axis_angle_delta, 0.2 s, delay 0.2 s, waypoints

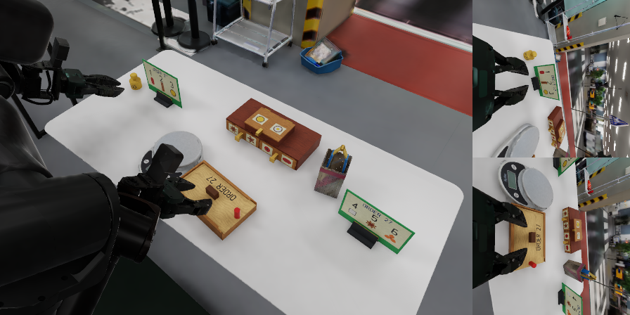R 328 -90 73, 74 -7 -67, -9 -100 0, 59. L 445 383 106, 84 -27 -47, -31 -95 0, 29. Camera 5 -475 805, 50 41 -76, 64 -77 0

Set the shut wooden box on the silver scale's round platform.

right position: 0.4 -0.1 -0.4; rotation: 0.96 0.21 -0.18 0.2; gripper: 6.0
left position: 0.1 0.0 -0.1; gripper: 3.0
